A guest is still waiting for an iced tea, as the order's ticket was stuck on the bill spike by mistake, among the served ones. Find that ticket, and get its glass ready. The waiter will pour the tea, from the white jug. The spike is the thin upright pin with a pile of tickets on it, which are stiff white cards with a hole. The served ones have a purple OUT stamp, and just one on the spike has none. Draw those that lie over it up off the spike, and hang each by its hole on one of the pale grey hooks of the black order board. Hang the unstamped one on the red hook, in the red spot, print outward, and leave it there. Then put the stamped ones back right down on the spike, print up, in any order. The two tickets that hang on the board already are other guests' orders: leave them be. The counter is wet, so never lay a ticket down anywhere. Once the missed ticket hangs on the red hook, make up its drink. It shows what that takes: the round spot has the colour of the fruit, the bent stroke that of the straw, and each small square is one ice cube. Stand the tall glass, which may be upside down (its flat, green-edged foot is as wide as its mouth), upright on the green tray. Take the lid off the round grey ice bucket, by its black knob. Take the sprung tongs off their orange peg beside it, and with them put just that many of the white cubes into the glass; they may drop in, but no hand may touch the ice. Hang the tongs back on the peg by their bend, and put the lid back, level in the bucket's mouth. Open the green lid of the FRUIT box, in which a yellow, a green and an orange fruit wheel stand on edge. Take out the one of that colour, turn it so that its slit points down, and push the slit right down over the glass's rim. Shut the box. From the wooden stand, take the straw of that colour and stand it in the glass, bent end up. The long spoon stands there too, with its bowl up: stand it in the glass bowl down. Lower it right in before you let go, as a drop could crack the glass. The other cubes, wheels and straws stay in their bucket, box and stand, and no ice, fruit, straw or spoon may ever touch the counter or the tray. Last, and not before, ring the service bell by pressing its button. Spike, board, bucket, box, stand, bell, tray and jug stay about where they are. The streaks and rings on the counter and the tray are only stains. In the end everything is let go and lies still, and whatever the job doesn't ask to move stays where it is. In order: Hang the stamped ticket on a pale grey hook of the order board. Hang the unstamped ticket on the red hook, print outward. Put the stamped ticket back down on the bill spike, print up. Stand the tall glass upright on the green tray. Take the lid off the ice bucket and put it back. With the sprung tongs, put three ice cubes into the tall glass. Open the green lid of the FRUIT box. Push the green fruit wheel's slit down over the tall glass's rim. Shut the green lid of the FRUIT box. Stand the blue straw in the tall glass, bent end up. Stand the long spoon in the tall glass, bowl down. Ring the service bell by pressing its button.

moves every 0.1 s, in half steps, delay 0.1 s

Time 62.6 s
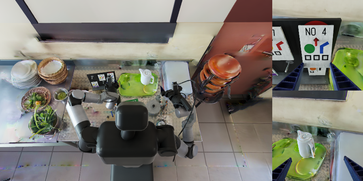C562 R561757406469526591595500533103e589770287 L446789432485539591599499517053e404724352

L501500503500500500514
L500498500500500500510
hold
hold
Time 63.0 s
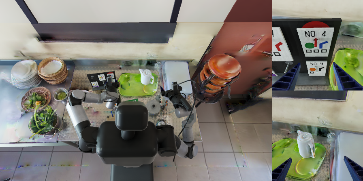C562 R561757406469526591595500533103e589770287 L446789433485539591599499517066e404724352

hold
hold
hold
hold
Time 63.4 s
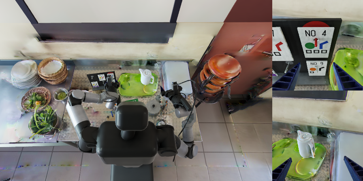C562 R561757406469526591595500533103e589770287 L446789432485539591599499517066e404724352

hold
hold
hold
hold
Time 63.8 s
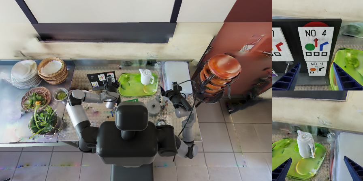C562 R561757406469526591595500533103e589770287 L446789432485539591599499517066e404724352

hold
hold
L504492480
L507482458
L494474448
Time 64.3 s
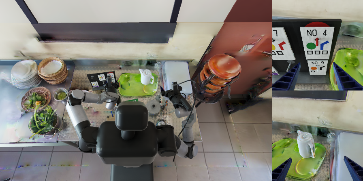C562 R561757406469526591595500533103e589770287 L446788430484539591599500517066e403723352

L475468448502500501500
L479480468
L467496485504502501500e466506476
L441498494506500500500e448506465
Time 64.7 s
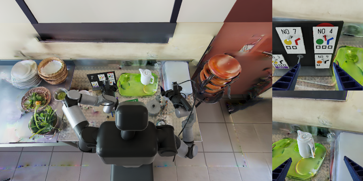C562 R561757406469526591595500533103e589770287 L442782422485537592599500517066e398720349

L423502490504498501500
L430504490506500502500
L428512490506500502500
L426516489504500501500e451508451
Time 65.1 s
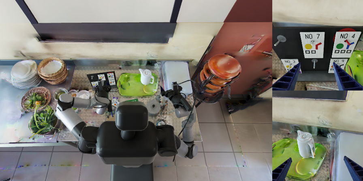C562 R561757406469526591595500533103e589770287 L428781421484532593599499517066e388720341

L432530491504500501500e460520456
L440546491504498501500
L444554491503498503500
L454562494
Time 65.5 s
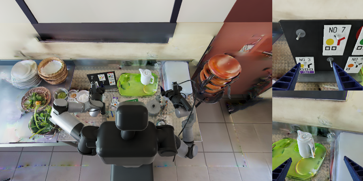C562 R561757406469526591595500533103e589770287 L416787420484528595599499517066e381724334

L464572495e495550484
L475576494500500500500e499558483
L478572495
L487562500
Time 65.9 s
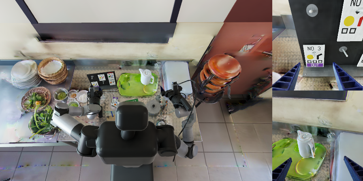C562 R561757406469526591595500533103e589770287 L409800419483527595598500517066e381732331

L493552502
L494544498
L497534497
L496524505
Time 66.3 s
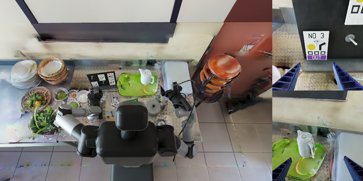C562 R561757406469526591595500533103e589770287 L408809420483527595598500518066e383738331

L498516512e505518497
L498512514e505516497
L498510512
L498510512
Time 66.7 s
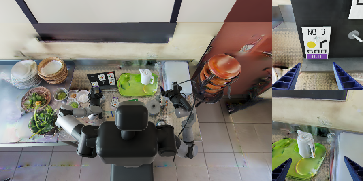C562 R561757406469526591595500533103e589770287 L407812422483527595598500518066e384741331

L498512512
L497512510
L499510502
L501506498
